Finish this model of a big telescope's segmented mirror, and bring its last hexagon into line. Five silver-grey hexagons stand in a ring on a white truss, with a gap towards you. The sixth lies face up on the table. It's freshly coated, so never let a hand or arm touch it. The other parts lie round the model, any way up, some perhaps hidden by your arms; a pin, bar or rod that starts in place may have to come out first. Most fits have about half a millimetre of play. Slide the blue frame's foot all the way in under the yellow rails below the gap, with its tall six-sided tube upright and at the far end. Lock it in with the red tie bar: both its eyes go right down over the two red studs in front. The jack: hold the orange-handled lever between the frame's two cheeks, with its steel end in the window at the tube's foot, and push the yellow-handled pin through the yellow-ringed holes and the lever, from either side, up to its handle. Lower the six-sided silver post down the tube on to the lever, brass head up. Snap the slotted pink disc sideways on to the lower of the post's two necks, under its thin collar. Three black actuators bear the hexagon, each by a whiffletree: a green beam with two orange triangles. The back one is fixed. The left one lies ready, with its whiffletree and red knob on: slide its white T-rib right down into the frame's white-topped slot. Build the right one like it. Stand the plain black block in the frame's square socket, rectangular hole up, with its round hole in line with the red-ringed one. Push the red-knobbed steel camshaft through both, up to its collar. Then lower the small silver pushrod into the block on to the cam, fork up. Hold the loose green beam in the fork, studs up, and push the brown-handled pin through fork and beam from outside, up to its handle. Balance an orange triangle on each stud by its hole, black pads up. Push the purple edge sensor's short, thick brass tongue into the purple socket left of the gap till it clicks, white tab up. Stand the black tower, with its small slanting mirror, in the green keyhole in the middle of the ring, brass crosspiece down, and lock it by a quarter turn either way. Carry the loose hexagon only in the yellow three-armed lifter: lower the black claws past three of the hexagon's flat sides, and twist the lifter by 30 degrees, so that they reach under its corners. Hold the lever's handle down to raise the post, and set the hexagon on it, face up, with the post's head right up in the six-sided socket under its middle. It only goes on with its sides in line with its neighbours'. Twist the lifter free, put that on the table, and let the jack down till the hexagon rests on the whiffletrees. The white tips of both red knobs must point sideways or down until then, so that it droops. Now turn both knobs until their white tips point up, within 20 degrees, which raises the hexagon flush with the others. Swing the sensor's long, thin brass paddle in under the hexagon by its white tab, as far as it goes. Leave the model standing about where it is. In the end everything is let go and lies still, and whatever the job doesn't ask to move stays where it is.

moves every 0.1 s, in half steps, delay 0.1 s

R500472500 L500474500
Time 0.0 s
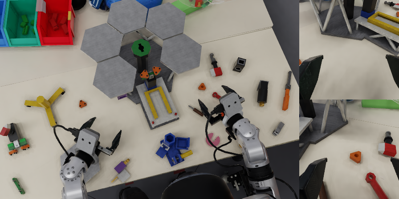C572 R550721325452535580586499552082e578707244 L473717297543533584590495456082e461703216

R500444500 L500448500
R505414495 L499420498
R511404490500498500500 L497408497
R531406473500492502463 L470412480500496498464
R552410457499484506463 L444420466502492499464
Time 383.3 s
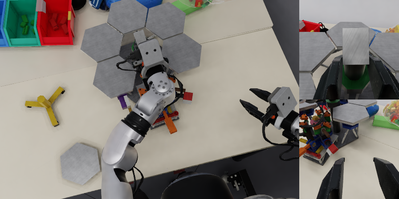C572 R563685312432538562569504573037e600681242 L495686350465525590593495537028e482676269

L502506499
L502506499
L504506499
L502506499
L502506499
L502506499
L502506499
L500500500500500500490
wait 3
L502498500500514500490
L504496501502526500490
L506496501502534500490
L502494500502536500490
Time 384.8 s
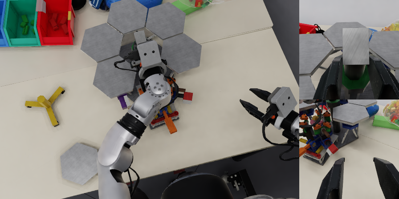C572 R563685312432538562569504573037e600681242 L495686350478524595597497523028e477676268

L502494500500538500490
L504494501500538500490
L502496500500536500490
L502494500500536498490
L502494500500536498490
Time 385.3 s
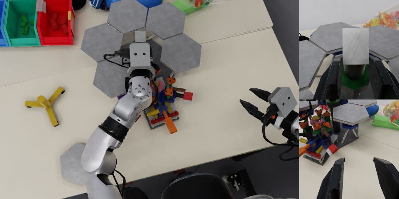C572 R563685312432538562569504573037e600681242 L496686350503524597600497498028e470676265

L500494500500536498490
L502496500500536500490
L502496500500538500490
L502496500500538500490
L502496500500538500490
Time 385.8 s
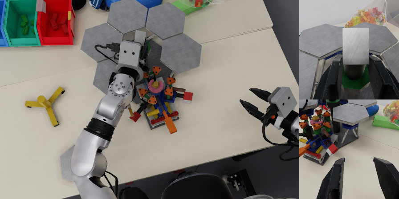C572 R563685312432538562569504573037e600681242 L497686349532525591595496468028e466673264

L502496500500524500490
L502496500500510500490
L502496500
L502496500
L502496500
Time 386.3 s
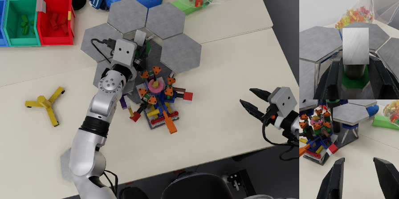C572 R563685312432538562569504573037e600681242 L497686349538525589592496461028e466672264

L502496500
L502496500
L502496500
L500496500
L500496500
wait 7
L500496500502500500515
L502496500502500500515
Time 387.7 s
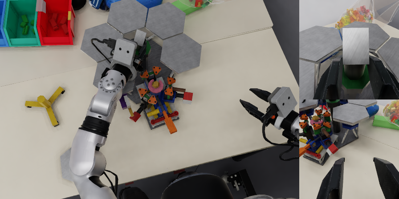C572 R563685312432538562569504573037e600681242 L497686349539525589592496461029e466672264

L500494500502484500513
L495494503502466500500
L498498500500458498500
L496500499500456498500
L494500499500456498500
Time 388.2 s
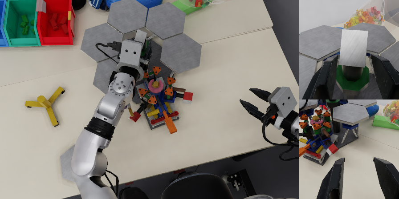C572 R563685312432538562569504573037e600681242 L498686349516525595599498484042e468674265

L492498500500456498500
L490500500500456498500
L490502500500456498500
L490500500501454496500
L487498501500452498500
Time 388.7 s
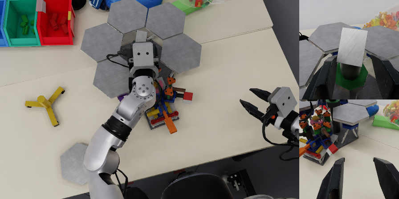C572 R563685312432538562569504573037e600681242 L497686350486526596599497515042e476676267

L485496501502454499500
L485496501502454500500
L487494501502468500500
L484494500503482503500
L488494499503494503500
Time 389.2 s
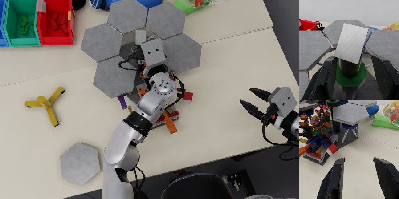C572 R563685312432538562569504573037e600681242 L496687350466527590593496537043e484676269

L494494499
L494496499
L494496501501498502460
L496498501501498502460
L502498500501500502468
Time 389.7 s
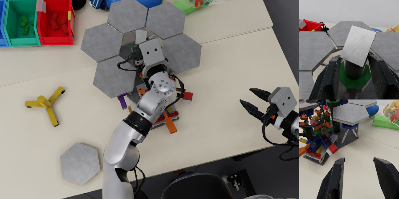C572 R563685312432538562569504573037e600681242 L495686350464526590592496538034e483676269

L500498500501500502468
L500498500501500502468
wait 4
L500498500500514500490
L502498500500526502490
L504498501500536502490
L504498501500538502490
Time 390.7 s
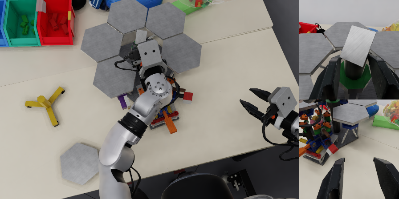C572 R563685312432538562569504573037e600681242 L496686350477525594597496524033e478676268

L504498499500540502490
L504498499500538500490
L506498499500538500490
L504498499498536500490
L504498499498538500490
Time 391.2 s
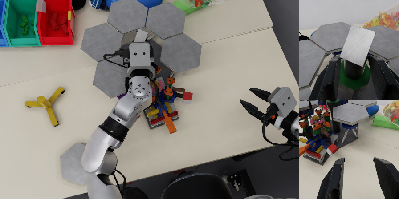C572 R563685312432538562569504573037e600681242 L496686350502525597600497498033e470676265

L504498499498538500490
L504498501500538500490
L504498501500538500490
L502498500500538500490
L504498499500538500490
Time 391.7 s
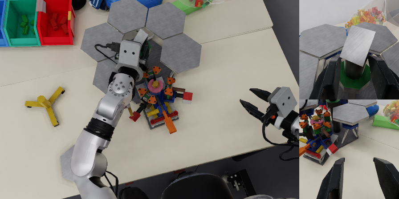C572 R563685312432538562569504573037e600681242 L497686349530525592595497470033e466674264

L502498500500524500490
L502498500500510500490
hold
hold
hold
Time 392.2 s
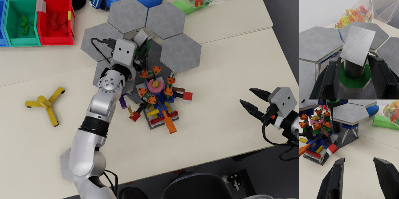C572 R563685312432538562569504573037e600681242 L497686349539525589592497460033e466672264

hold
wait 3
L502498500
L502498499500510498490
L502498499500520498490
L502498499500526500490
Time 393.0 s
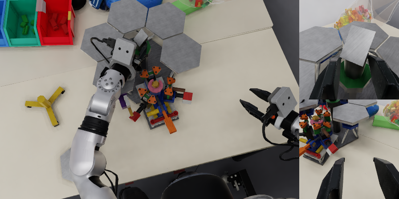C572 R563685312432538562569504573037e600681242 L497686348545526586589497454033e467671265

L502498499500528500490
L500498500502528500490
L500498500502528500490
L496496499504518501490
L492496500504506501490
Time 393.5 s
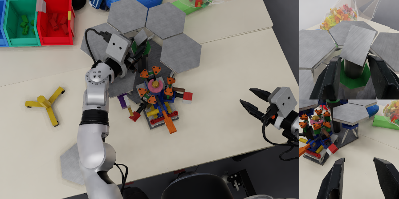C572 R563685312432538562569504573037e600681242 L497686348559526576580496440033e472668268

L500496498
L500496498
L502496499
Le504498501
hold
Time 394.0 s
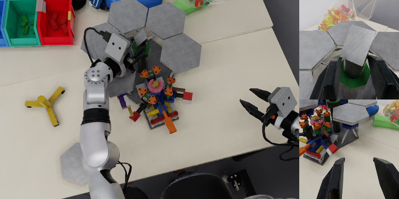C572 R563685312432538562569504573037e600681242 L497686348559526576579497439033e474668268

hold
hold
hold
L500498500500502500516
L500498500500502500516
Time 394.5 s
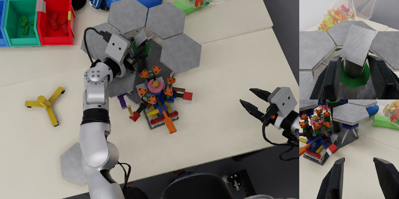C572 R563685312432538562569504573037e600681242 L497686348560526576579498439034e474668268

L498498501500500500513
L493502502
L494508501
L496506501
L498506500
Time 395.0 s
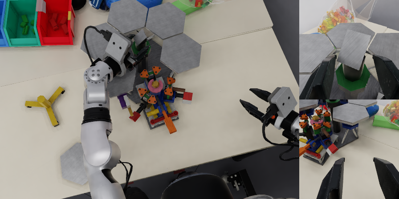C572 R563685312432538562569504573037e600681242 L498685348560526576579498438047e474667268

L496508501
hold
L487494485
L477488468
L474488455499498498500
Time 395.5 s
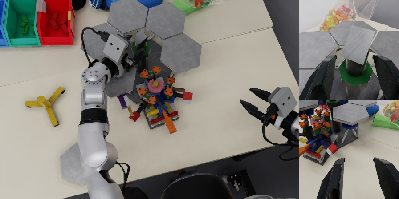C572 R563685312432538562569504573037e600681242 L492686346557527577581500441047e469668265

L483486453499496494500
L469484451499486494490
L457486450501478494490
L461486456501478494495
L459486457504476493500
